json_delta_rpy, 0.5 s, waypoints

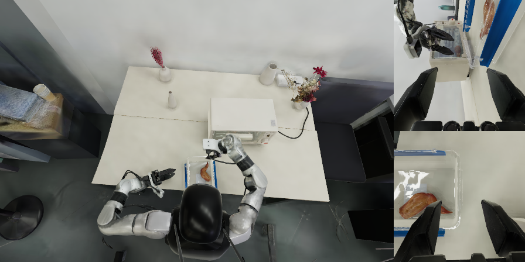R 313 -18 101, -10 59 -80, 99 15 -1, 43. L 207 132 95, 45 -88 -14, -7 12 -99, 55. Camera 25 21 980, 42 2 -91, 9 -100 2

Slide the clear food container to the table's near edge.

{"right": {"position": {"x": -5.2, "y": 26.0, "z": -52.4}, "rotation": {"roll": 0.2, "pitch": 0.0, "yaw": 0.3}, "grip": 0.52}, "left": {"position": {"x": -4.9, "y": -23.1, "z": -28.4}, "rotation": {"roll": 0.3, "pitch": -0.2, "yaw": 1.2}, "grip": 0.98}}
